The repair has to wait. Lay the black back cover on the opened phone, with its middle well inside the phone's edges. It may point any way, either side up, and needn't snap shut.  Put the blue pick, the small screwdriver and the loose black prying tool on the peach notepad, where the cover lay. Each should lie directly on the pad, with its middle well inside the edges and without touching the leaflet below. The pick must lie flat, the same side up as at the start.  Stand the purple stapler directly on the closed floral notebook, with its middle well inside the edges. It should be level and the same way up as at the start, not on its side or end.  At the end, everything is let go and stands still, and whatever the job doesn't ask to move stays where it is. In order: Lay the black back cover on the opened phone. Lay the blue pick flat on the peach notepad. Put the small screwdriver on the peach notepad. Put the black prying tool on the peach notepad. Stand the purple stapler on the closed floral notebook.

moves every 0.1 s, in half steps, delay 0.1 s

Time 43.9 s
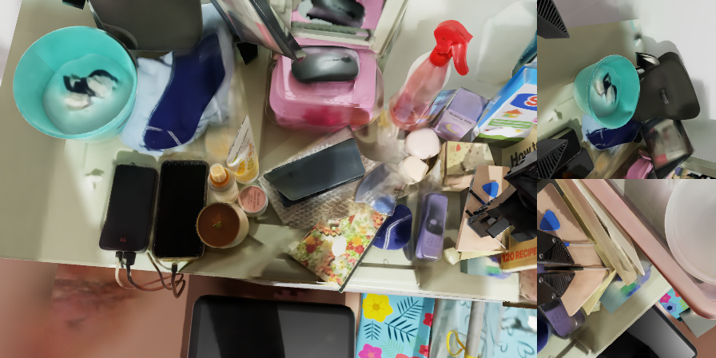C576 R580668278502600500426502433025e617551240 L397628288537558573589501454103e402637187

R498500500500500500509
hold
hold
hold
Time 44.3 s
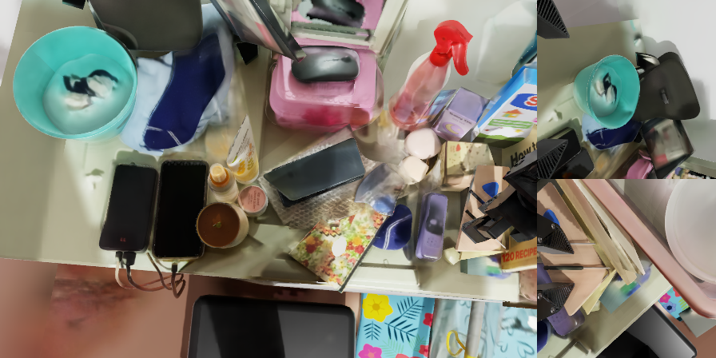C576 R580668278502600500426502433033e617551240 L397628288537558573589501454103e402637187

hold
R500488500
R500476500
R500476502
R500488502
hold
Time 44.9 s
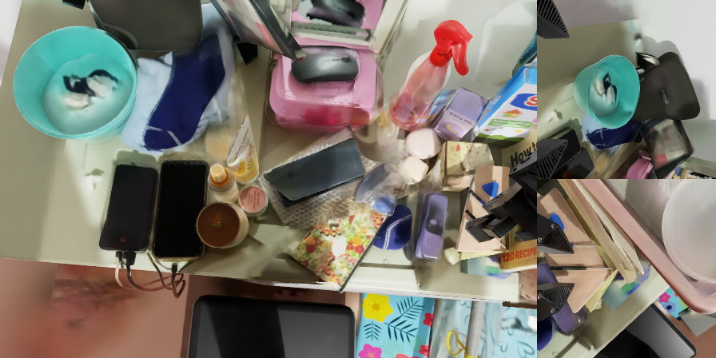C576 R580664278503600500426502433033e617550239 L397628288537558573589501454103e402637187

hold
hold
R496500499e498498502
R482502501499504504500e493496507
R466506505501508506500e488494514
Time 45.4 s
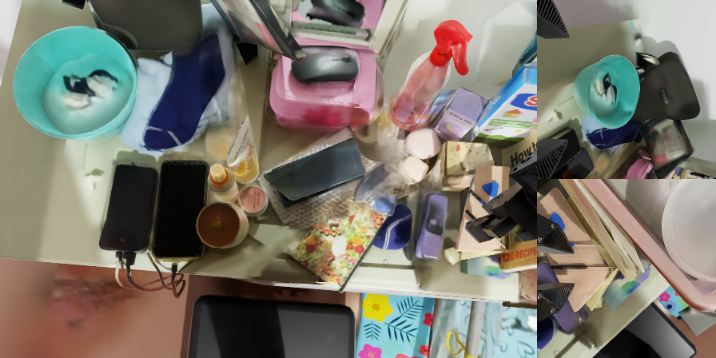C576 R578664278501600500425500434033e616549240 L397628288537558573589501454103e402637187

R457508508503514506500e481490521
R449510511503520506500e476488528
R445512514503524504500e468488533
R448516517502530500500e465488537
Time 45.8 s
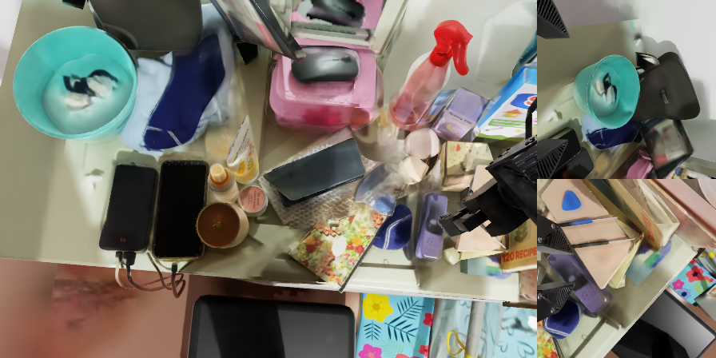C576 R567665280496600502416498446033e612547244 L397628288537558573589501454103e402637187

R456516520502536498500e461490538
R469518523501540494500e459490538
R483520523500542488500e457490538
R495522519500544484500e455492537
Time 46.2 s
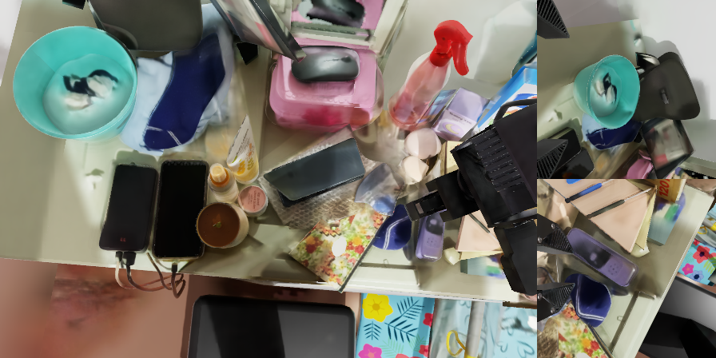C576 R559668285500600504404501472033e604545251 L397628288537558573589501454103e402637187

R508522515499546480500e456494534
R521520507497544476500e458496532
R529518502497540476500e460498528
R530514498497534476500e465498523
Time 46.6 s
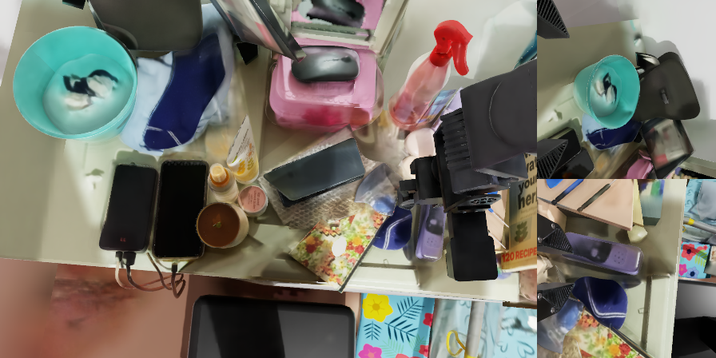C576 R561672287515599500401515505033e596544257 L397628288537558573589501454103e402637187

R529510494497528478500e470500518
R523508495498520484500e478500513
R517506494499512490500e487500508
R510502497499506494500e495502505
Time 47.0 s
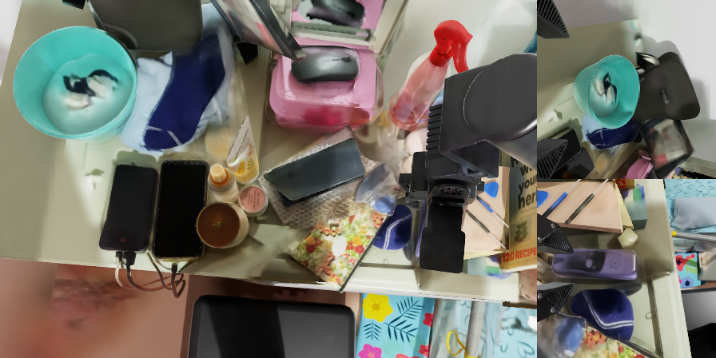C576 R565673286526596495405526519033e591543260 L397628288537558573589501454103e402637187

R504502497
hold
hold
hold
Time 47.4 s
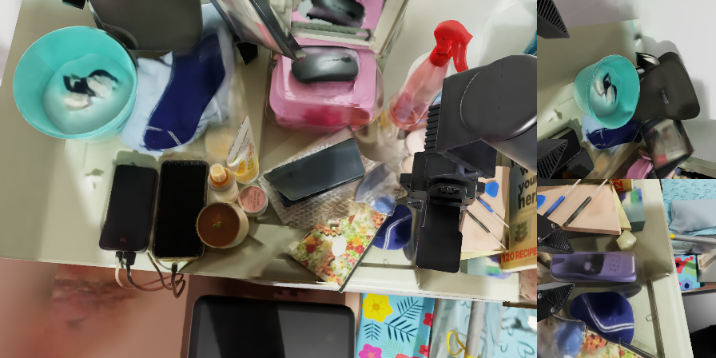C576 R566673286527596495406528520033e591544260 L397628288537558573589501454103e402637187

hold
R502504500500500500509
R504508499500498500509
R504510499498498500507
R504510499
R504510499
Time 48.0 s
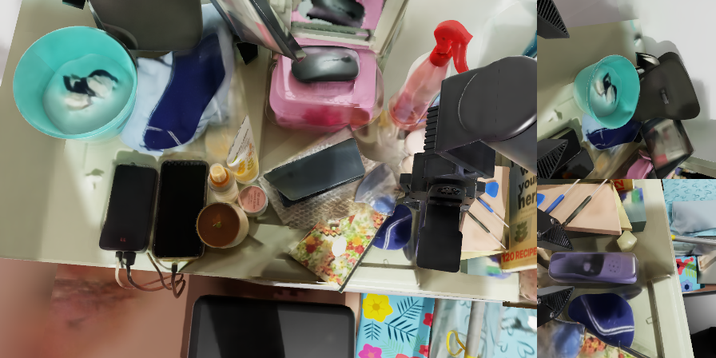C576 R566674286527596494406528519042e591544261 L397628288537558573589501454103e402637187

R504508499
R504508499
R504508499
R504508497
